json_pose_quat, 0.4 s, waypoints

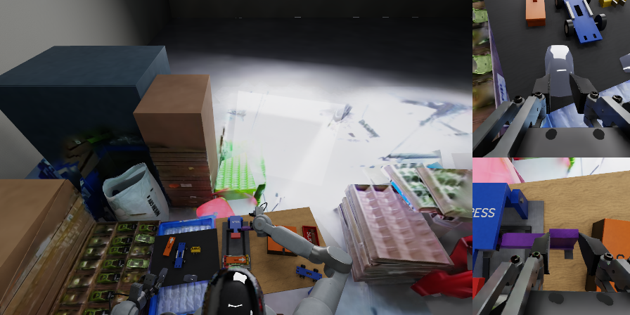R 571 -121 201, 45 2 -89, 3 -100 0, 36. L 278 413 153, 67 -17 -72, -22 -97 2, 25. Camera -68 -8 1436, 71 1 -71, 1 -100 0
{"right": {"position": [0.571, -0.121, 0.201], "rotation": [0.005, -0.973, -0.014, -0.230], "gripper": 0.036}, "left": {"position": [0.278, 0.413, 0.153], "rotation": [0.052, 0.923, -0.100, 0.369], "gripper": 0.025}}

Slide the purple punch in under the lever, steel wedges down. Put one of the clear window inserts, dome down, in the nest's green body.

{"right": {"position": [0.570, -0.108, 0.202], "rotation": [0.006, -0.973, -0.015, -0.230], "gripper": 0.025}, "left": {"rotation": [0.052, 0.923, -0.100, 0.368], "gripper": 0.014}}
